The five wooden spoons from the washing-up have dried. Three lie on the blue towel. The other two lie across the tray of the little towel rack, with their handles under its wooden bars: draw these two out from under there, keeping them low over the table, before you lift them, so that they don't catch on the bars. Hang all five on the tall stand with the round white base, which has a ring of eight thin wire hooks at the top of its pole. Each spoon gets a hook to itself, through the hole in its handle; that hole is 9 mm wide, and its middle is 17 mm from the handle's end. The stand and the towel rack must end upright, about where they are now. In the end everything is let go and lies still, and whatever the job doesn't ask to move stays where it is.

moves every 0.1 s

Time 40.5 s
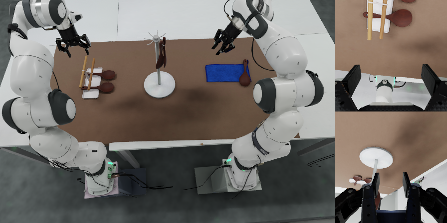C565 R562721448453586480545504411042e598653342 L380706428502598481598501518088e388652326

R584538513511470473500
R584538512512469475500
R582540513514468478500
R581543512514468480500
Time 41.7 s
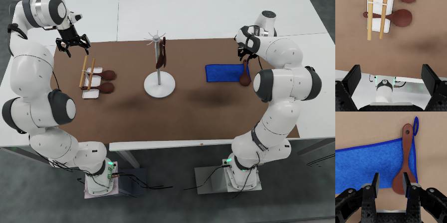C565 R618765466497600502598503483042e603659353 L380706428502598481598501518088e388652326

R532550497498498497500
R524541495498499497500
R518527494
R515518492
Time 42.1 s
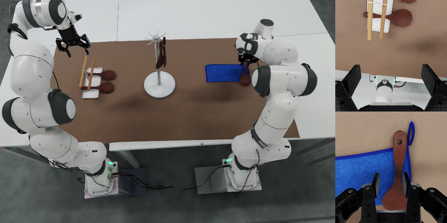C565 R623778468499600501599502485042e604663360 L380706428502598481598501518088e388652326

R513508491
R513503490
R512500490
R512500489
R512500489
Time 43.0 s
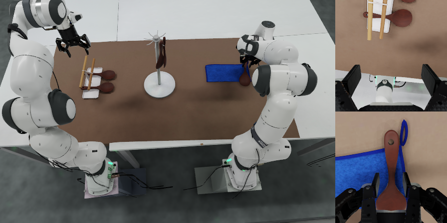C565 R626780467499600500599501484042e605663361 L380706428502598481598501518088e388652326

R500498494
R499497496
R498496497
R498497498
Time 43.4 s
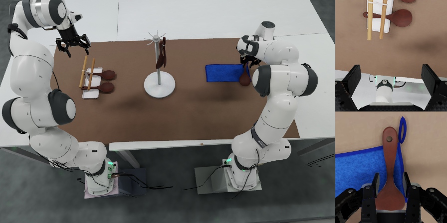C565 R626780466500600500599500485042e605663360 L380706428502598481598501518088e388652326

R498498499
hold
R498501501
R498501501
R499501501
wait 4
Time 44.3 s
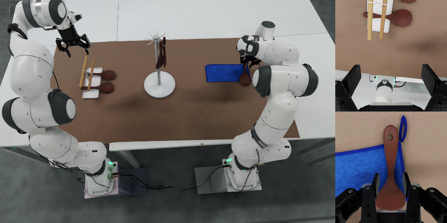C565 R626779466500600500599500485042e605662359 L380706428502598481598501518088e388652326

hold
R500506501
R500511502
R500515502
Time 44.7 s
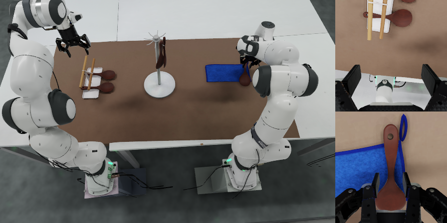C565 R626780465500600500599500484042e605663359 L380706428502598481598501518088e388652326

R501517503
R501517504
R501516505
R501514506
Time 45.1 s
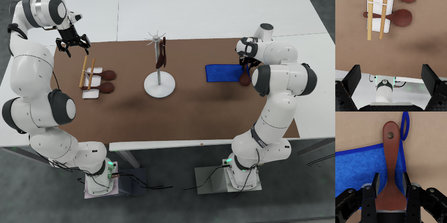C565 R626783465500600498599500484042e605664361 L380706428502598481598501518088e388652326

R501511506
R501508506
R501506505
R501504505
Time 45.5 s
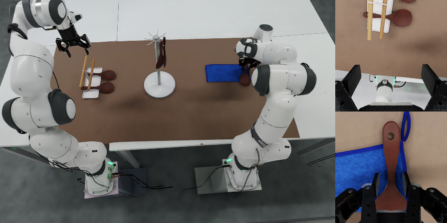C565 R626785465500600498599500484042e605664362 L380706428502598481598501518088e388652326

R501504505
R501504504
R501504503
R500502502
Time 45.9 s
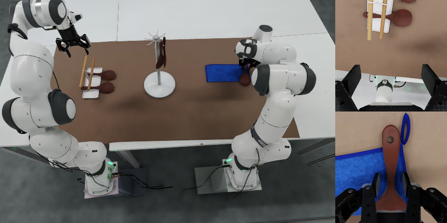C565 R626786466501600500599499484042e605664362 L380706428502598481598501518088e388652326

hold
hold
hold
hold
R500499501500500501460
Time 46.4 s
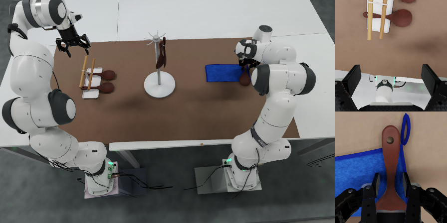C565 R626786466501600500599499484042e605665362 L380706428502598481598501518088e388652326

R500500501500500501460
R500499501500500501460
R500499501500500501477
R500494501500500501485
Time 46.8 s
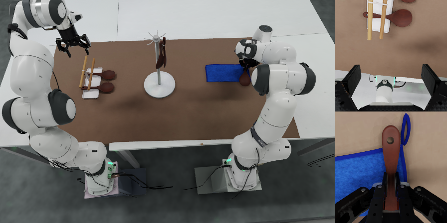C565 R626786466501600500599499484015e605664362 L380706428502598481598501518088e388652326

R500489501500500501485
R498477501500500501485
R496467500
R490454498
R484445497
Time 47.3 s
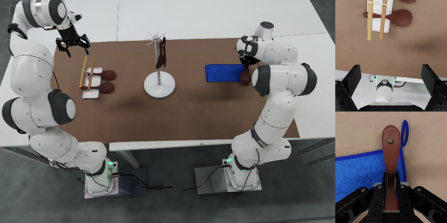C565 R625779467500600501599500485015e605663360 L380706428502598481598501518088e388652326

R474439496499496501490
R468437496499491500490
R459436496500482499490
R455436496500474499490
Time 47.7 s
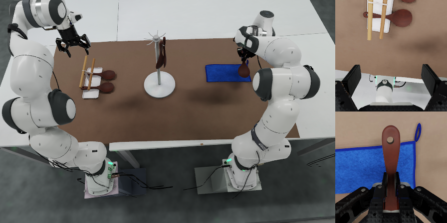C565 R615762468498600502600502493015e602659353 L380706428502598481598501518088e388652326

R452439496502467498490
R452442496503462498490
R451446496505460499490
R450449496505459499490
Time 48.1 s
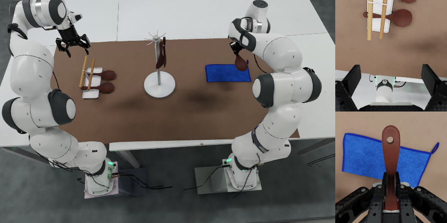C565 R598745469497600507596501529015e600655346 L380706428502598481598501518088e388652326

R449452496507460501490
R447454496508460503490
R445457495509460506490
R444459495509461508490
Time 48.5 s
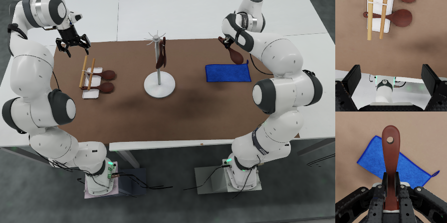C565 R581733469489599513577500564015e598653341 L380706428502598481598501518088e388652326

R450464495509465509490
R455468496508468509490
R464475496506474508490
R471479496505479507490
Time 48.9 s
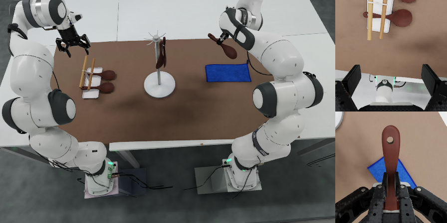C565 R568724469476596517555499583015e597652338 L380706428502598481598501518088e388652326

R479485495503484506490
R484487495502488505490
R490490494501491503490
R494492494500494502490
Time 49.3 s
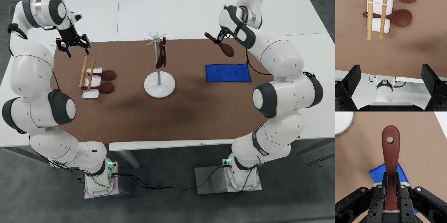C565 R564722469471594517547499588015e597652338 L380706428502598481598501518088e388652326

R496493494499496501490
R497494494499496501490
R497494494499497501490
R497494495499497501490
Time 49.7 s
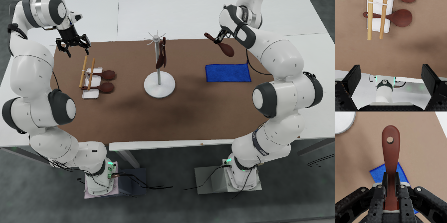C565 R563722468471594516545499589015e597652338 L380706428502598481598501518088e388652326

R497495495
R498496497
R500498498
hold
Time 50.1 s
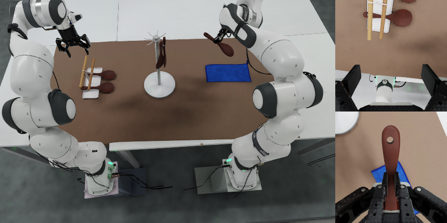C565 R563721467470594515544500590015e597652338 L380706428502598481598501518088e388652326

hold
hold
hold
hold
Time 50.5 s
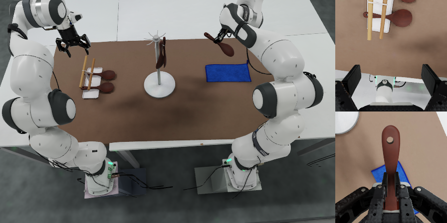C565 R563721467470594515544500590015e597652338 L380706428502598481598501518088e388652326

hold
hold
R494497499501496502490
R488494499502492504490
R477488499504486507490
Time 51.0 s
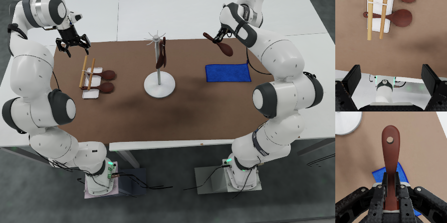C565 R561720467466593514539500592015e597652338 L380706428502598481598501518088e388652326

R468483499505481510490
R459478500505475514490
R453476500505471517490
R450476503504469520490
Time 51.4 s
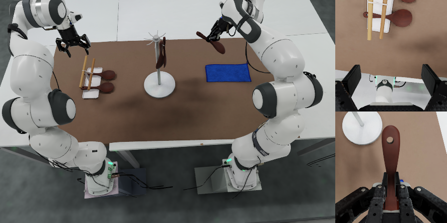C565 R548713463449586508515500599015e596652339 L380706428502598481598501518088e388652326

R449479507502468521490
R450483510500469522490
R451486512498469523490
R452488513496470524490
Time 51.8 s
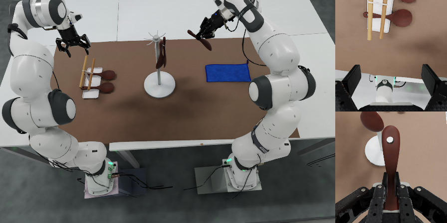C565 R532705460431572487482500598015e596657349 L380706428502598481598501518088e388652326

R454488512494470525490
R455488511492471525490
R455488510491471525490
R458489509491477521490
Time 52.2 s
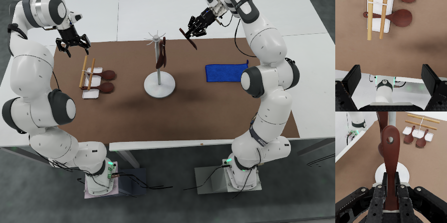C565 R517701457425552459452500588015e595669368 L380706428502598481598501518088e388652326

R461491509492482518490
R466493507494490511490
R467494504496496505490
R472494500497500501490
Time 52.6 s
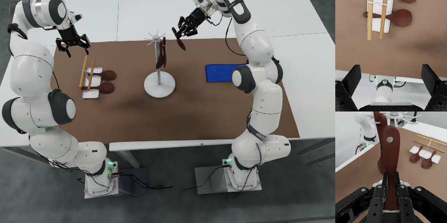C565 R505700456426540446440497580015e591683380 L380706428502598481598501518088e388652326

R477493497
R484495500498503499490
R490497503498504499490
R496499506497505499490
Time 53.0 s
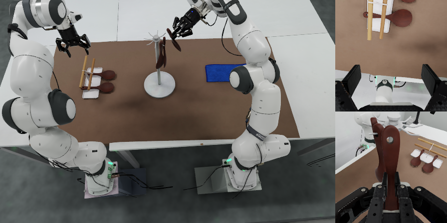C565 R500698453427540445439496579015e589683380 L380706428502598481598501518088e388652326

R500501507497505499490
R501501507497505499490
R501501507497505499490
R501501507497505499490
R501501507497505499490
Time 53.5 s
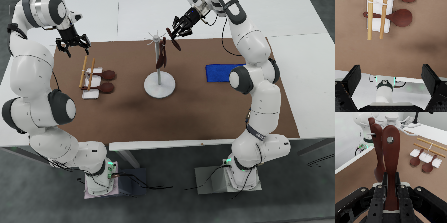C565 R499698454426540446440496580015e589683380 L380706428502598481598501518088e388652326

R502501505497504499490
R502501502497502499490
R502501500
hold
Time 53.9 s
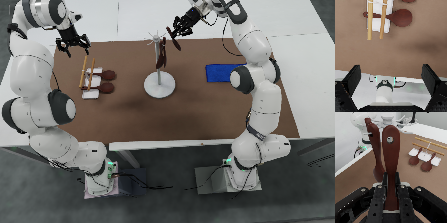C565 R500698455425539447442499581015e589683379 L380706428502598481598501518088e388652326

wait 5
R498502499
R496503498
R495503497
R494504496
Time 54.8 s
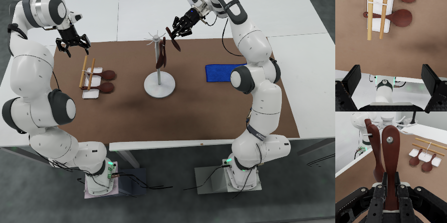C565 R499698454425539446442500581015e589683379 L380706428502598481598501518088e388652326

R495504497
R496503498
R497503499
R498502499
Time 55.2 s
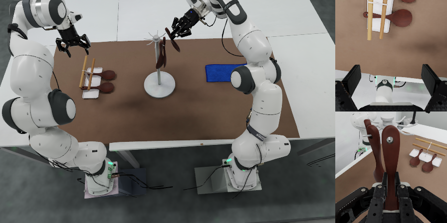C565 R498698453425539446442500581015e589682379 L380706428502598481598501518088e388652326

R498502500
R499502500
R499502500
R499503500
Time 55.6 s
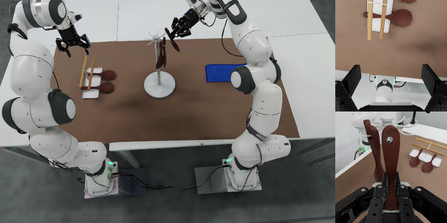C565 R498698453425539447442500582015e589682378 L380706428502598481598501518088e388652326

R500503500
R501502500
R502502500
R502501501
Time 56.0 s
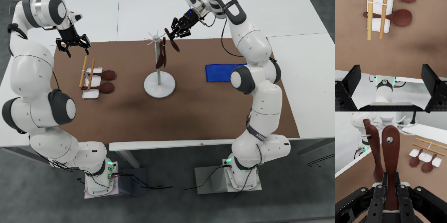C565 R498699453425539447442500581015e589681378 L380706428502598481598501518088e388652326

R502501501
hold
hold
hold
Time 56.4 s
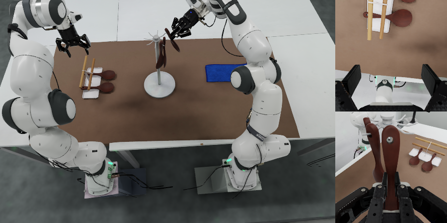C565 R498699453425539447442499581015e589681378 L380706428502598481598501518088e388652326

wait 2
R499500499
R498501498
R498501498
R498502498
R498503498
R498503498
